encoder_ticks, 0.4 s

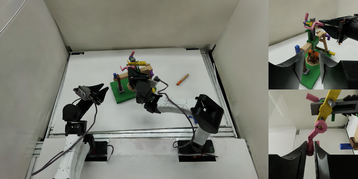R joints 59 97 60 38 53 96, 347 57 302, 99 11 2, 1 11 -99, 14. L joints -1 26 18 26 37 -11, 238 195 305, 76 -60 25, -62 -78 0, 30. Camera -191 23 964, 53 2 -85, -1 -100 -3
2717,3149,2729,2480,2650,3140,14,2036,2344,2251,2341,2466,1919,30

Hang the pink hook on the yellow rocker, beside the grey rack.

2716,3149,2722,2482,2649,3138,0,2037,2343,2251,2335,2465,1921,30
